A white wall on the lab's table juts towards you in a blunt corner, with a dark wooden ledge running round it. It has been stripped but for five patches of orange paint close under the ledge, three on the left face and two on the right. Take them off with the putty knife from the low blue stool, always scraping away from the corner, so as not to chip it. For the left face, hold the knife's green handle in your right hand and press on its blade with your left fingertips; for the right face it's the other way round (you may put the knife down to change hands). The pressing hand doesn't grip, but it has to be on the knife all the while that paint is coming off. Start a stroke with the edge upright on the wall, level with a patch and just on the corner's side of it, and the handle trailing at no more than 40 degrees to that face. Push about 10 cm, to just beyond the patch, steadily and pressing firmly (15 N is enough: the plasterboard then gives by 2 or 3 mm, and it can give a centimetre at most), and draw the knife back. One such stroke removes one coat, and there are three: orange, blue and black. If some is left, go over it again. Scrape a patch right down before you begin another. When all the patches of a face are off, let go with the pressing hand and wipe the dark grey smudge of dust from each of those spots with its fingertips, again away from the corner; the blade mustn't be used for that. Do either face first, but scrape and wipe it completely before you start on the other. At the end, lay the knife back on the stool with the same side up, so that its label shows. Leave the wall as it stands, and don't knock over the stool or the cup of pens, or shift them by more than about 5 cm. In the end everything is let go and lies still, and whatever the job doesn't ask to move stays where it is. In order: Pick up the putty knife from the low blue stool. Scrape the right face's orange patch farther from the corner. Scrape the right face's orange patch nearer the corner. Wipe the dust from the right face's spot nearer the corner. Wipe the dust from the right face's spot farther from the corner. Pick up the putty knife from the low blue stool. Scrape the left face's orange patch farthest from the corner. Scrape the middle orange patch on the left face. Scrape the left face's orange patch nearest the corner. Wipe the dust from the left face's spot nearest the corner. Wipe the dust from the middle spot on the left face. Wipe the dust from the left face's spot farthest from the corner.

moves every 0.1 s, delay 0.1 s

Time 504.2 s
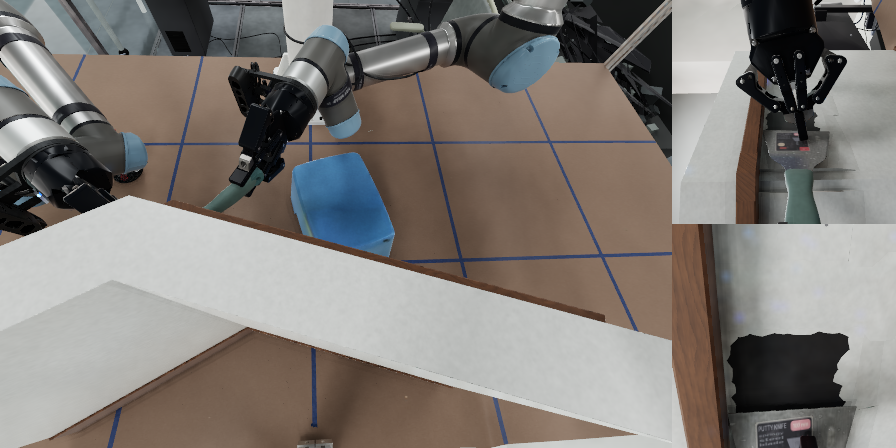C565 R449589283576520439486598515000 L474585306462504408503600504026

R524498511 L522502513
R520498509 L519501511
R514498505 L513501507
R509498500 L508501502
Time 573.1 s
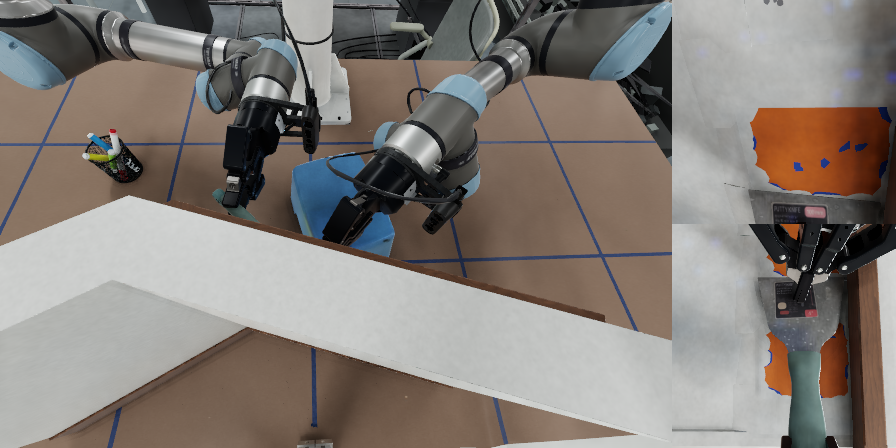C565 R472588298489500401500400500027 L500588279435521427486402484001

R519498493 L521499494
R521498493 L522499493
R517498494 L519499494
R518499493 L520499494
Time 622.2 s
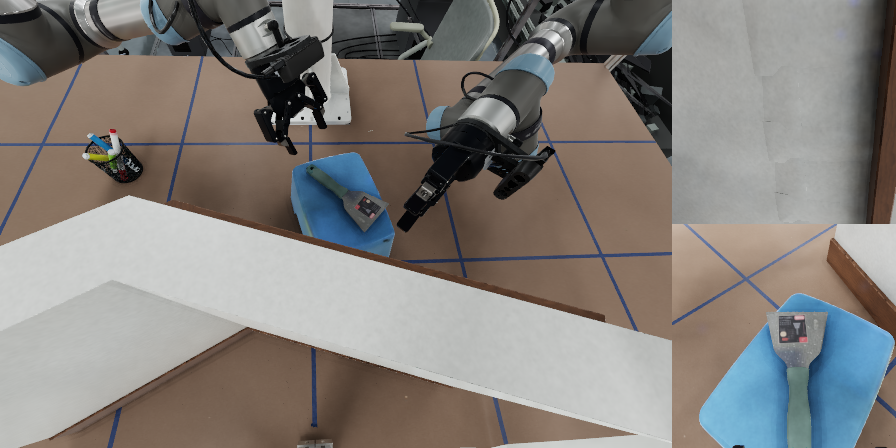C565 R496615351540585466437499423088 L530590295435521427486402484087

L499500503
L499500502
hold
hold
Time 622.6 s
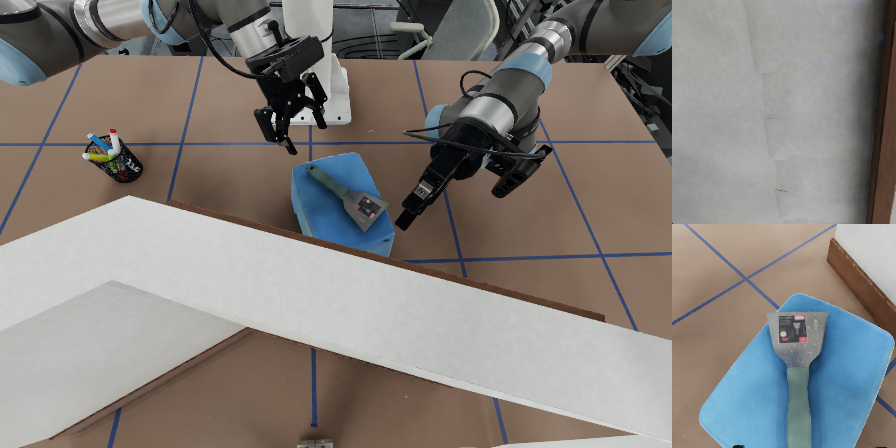C565 R496615351540585466437499423088 L530590296435521427486402484087

hold
hold
hold
hold
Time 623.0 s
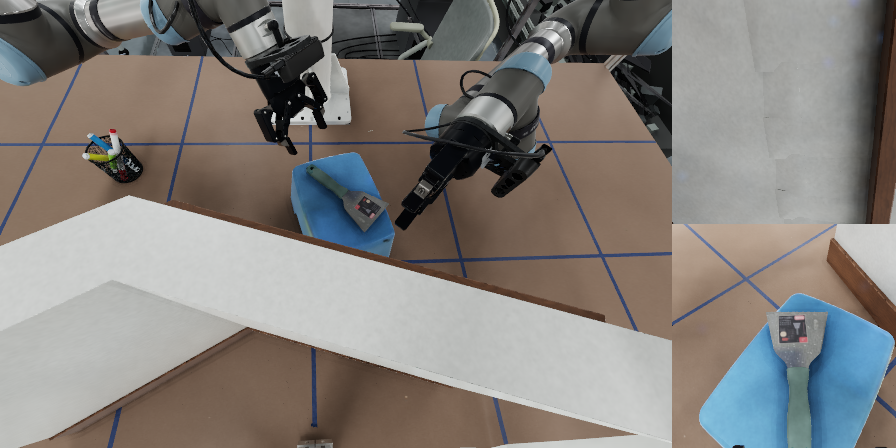C565 R496615351540585466437499423088 L530590296435521427486402484087

hold
hold
hold
hold
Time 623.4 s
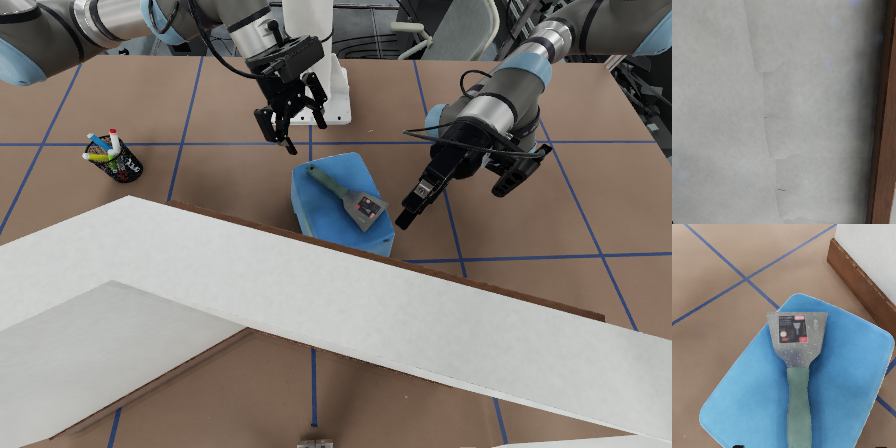C565 R496615351540585466437499423088 L530590296435521427486402484087

hold
hold
hold
hold
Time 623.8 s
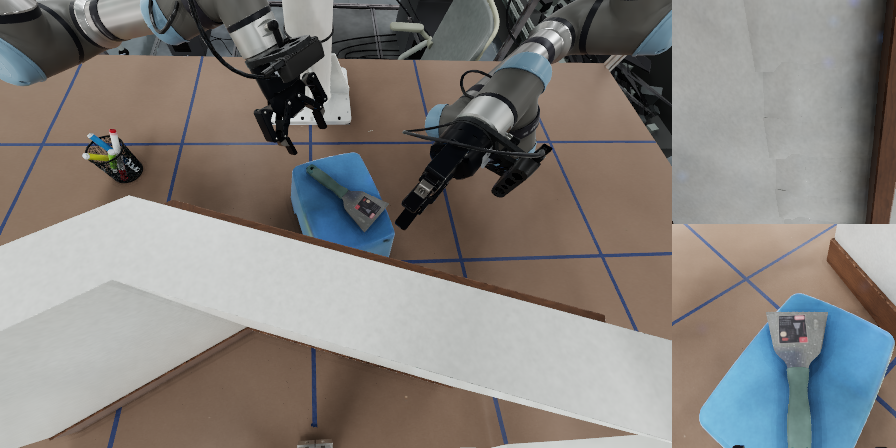C565 R496615351540585466437499423088 L530590296435521427486402484087

done
